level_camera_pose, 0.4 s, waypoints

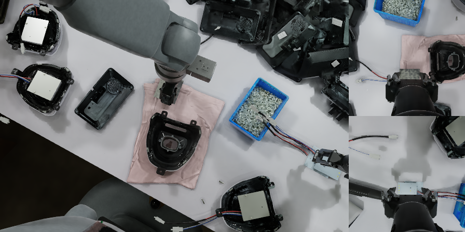R 402 927 62, 0 100 0, -89 0 46, 87. L 0 913 269, 1 100 -2, -37 -1 -93, 69. Camera 950, 0 98 21, 100 0 0
R600732265500600500411500546087 L500728317501600498463499407069

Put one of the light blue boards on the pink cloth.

R600732266501600500411500546088 L499731319500600500464500407029
